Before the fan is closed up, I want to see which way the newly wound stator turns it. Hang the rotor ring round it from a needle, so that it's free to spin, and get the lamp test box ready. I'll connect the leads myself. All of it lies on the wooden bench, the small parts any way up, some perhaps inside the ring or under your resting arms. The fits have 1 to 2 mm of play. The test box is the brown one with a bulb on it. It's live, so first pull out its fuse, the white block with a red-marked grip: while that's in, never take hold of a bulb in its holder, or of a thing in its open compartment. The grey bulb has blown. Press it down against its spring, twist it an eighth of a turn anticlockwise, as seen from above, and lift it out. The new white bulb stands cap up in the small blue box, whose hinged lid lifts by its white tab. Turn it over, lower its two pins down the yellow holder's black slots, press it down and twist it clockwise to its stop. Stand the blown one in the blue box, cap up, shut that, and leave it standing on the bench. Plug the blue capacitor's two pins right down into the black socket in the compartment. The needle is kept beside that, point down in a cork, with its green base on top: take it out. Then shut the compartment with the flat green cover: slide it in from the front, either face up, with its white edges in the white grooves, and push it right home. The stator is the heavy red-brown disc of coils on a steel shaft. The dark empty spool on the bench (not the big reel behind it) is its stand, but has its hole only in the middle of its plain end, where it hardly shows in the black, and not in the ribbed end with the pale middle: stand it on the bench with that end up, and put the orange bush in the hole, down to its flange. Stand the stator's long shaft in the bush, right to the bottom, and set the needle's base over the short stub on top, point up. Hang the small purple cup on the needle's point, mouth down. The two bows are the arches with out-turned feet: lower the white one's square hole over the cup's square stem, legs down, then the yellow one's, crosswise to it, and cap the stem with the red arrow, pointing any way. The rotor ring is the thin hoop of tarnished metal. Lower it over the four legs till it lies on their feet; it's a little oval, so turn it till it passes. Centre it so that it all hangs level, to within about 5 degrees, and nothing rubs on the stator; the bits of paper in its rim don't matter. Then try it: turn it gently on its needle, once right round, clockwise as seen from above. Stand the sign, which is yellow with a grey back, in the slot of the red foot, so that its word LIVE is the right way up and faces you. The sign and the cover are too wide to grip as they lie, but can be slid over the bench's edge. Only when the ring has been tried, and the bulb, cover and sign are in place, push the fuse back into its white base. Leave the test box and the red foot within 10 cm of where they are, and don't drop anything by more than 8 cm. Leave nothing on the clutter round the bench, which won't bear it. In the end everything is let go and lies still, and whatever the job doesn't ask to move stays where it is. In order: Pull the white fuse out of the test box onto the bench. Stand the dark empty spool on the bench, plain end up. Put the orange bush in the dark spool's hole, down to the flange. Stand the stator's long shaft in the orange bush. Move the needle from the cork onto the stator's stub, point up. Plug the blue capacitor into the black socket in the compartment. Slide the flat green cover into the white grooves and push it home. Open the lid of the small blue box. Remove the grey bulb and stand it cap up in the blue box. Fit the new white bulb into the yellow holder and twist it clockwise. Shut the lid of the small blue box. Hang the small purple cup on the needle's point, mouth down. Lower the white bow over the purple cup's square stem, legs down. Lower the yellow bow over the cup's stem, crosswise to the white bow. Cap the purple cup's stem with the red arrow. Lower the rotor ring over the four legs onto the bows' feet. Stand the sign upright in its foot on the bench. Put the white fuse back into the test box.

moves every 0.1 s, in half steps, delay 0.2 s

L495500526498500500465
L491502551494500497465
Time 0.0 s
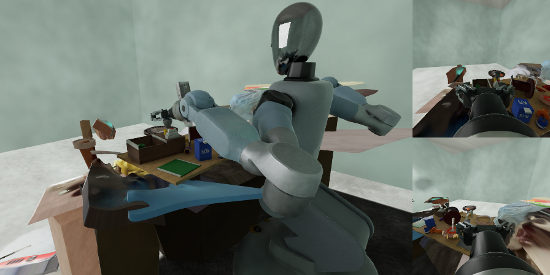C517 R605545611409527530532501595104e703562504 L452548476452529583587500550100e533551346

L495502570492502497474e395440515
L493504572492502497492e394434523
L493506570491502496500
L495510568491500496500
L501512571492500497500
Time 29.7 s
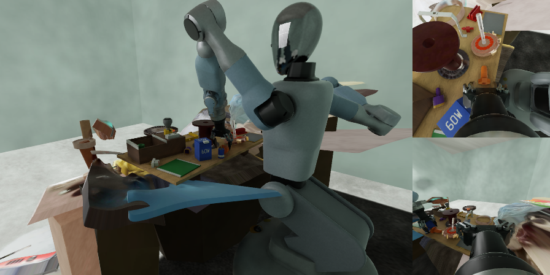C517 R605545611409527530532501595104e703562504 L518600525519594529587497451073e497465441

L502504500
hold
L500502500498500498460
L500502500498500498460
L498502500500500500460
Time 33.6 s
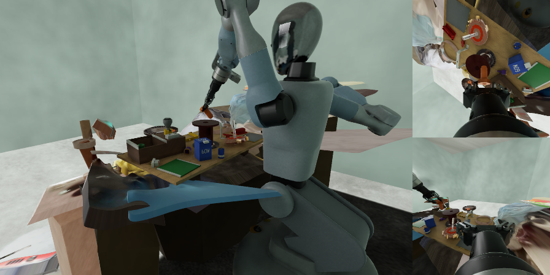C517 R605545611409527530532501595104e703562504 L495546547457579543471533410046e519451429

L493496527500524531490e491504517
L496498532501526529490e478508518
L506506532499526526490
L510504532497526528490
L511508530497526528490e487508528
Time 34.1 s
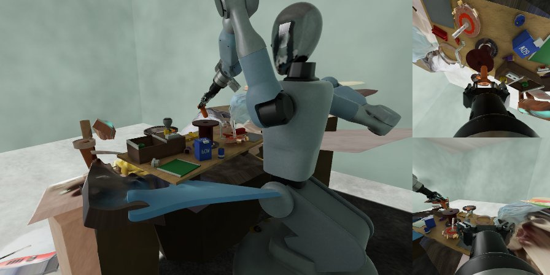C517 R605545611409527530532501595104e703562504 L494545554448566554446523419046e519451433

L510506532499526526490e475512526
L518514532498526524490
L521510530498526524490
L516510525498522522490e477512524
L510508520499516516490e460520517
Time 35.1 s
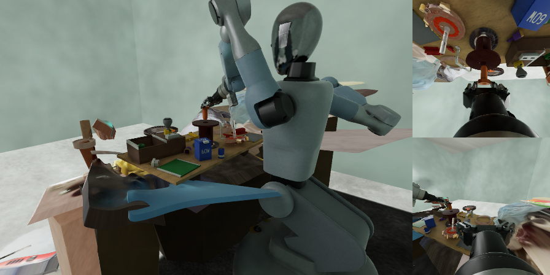C517 R605545611409527530532501595104e703562504 L499551564447550569419496441046e514455444

L509512506
L507504505e479514506
L504500503e478514500
L506498503
L506498503
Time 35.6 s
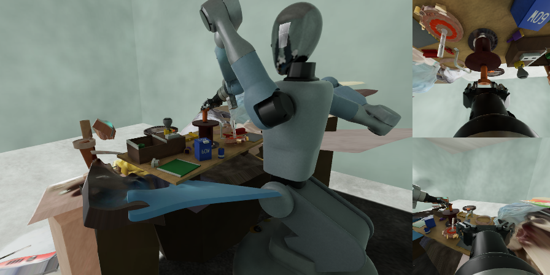C517 R605545611409527530532501595104e703562504 L500553564448550569419495442046e509458446

L504498503
L503498505
L504498503
L502498502
hold
hold
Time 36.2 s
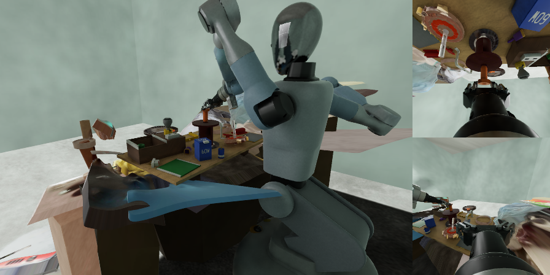C517 R605545611409527530532501595104e703562504 L501553564448550570418496442046e506459446

hold
L502502500
L502506500502500502490
L502508498e475518505
L503516496e465524504
L504514499
L504512499
L500510498e475518502
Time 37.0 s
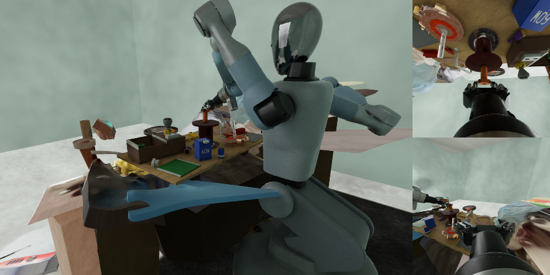C517 R605545611409527530532501595104e703562504 L501554564448549570418495442046e503462447

L500514498e467524504
L504520499
L504520499
L500512498
L500512498e473522501
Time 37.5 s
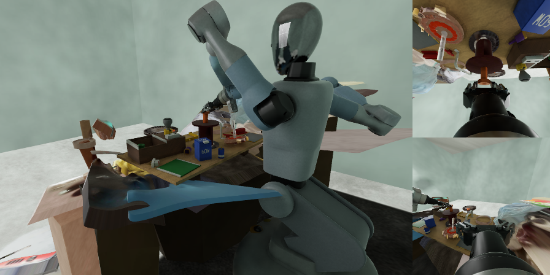C517 R605545611409527530532501595104e703562504 L501557564448548570418496442046e498466448

L500514498e467528502
L503516496
L502514498
L502512498
L500512498e475522502
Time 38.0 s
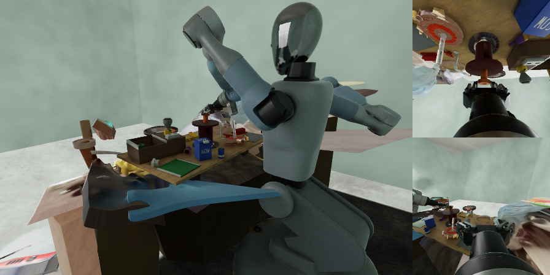C517 R605545611409527530532501595104e703562504 L501559564448548570418496442046e494470450

L500514498e471528501
L502518498
L502512498
L502510498
L500514498e479524504
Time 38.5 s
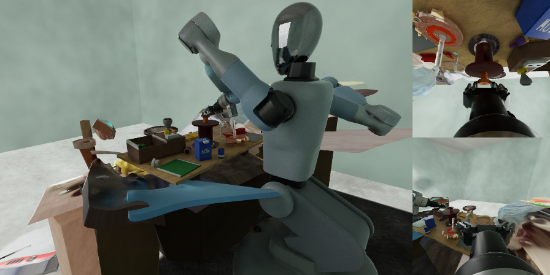C517 R605545611409527530532501595104e703562504 L501562564448548570418496442046e490474451

L501514496e475528502
L503516496
L504514499
L502512498
L502514498e481522503
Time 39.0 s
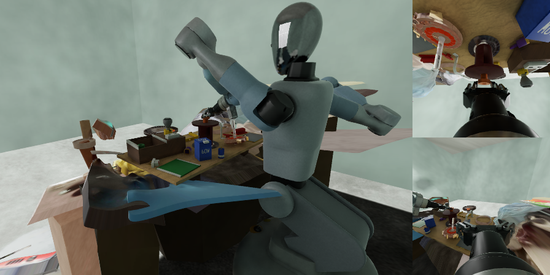C517 R605545611409527530532501595104e703562504 L501564564448548570418496442046e487478452

L502516498e477528502
L503514496
L502512498
L502514498
L502512498e484522501
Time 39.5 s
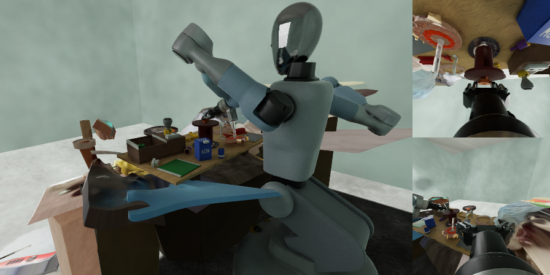C517 R605545611409527530532501595104e703562504 L501567564448548570418496442046e484482453

L500514498e482526501
L502516498
L502510498
L500510498
L500512498e486520499
